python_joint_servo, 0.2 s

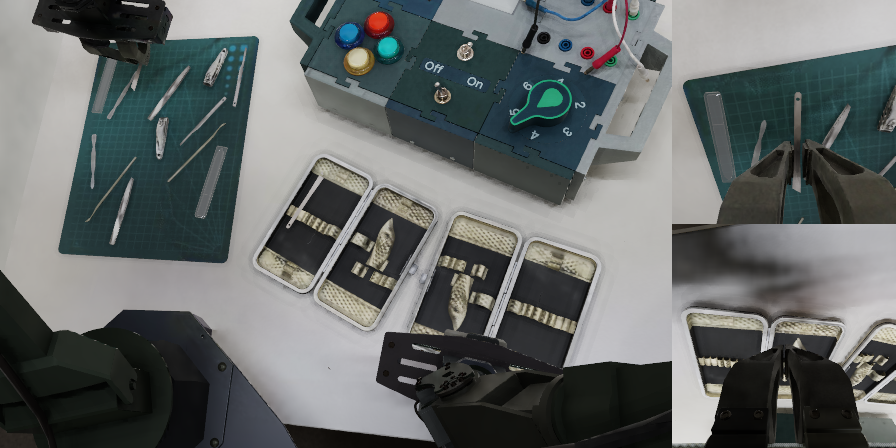R joints 90 15 45 -35 35 -49, 65 -4 51, 29 1 -96, 18 98 7, 0. L joints 14 29 15 -1 43 24, 409 390 52, 3 1 -100, -18 -98 -2, 4. Camera -4 -1 712, 28 19 -94, 5 -98 -18
right.servo_j([1.563, 0.267, 0.779, -0.606, 0.604, -0.859])
right.gripper.move(0.000)
left.servo_j([0.240, 0.498, 0.263, -0.012, 0.757, 0.423])
left.gripper.move(0.004)

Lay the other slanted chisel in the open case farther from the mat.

left.servo_j([0.241, 0.488, 0.267, -0.012, 0.761, 0.422])
left.gripper.move(0.000)
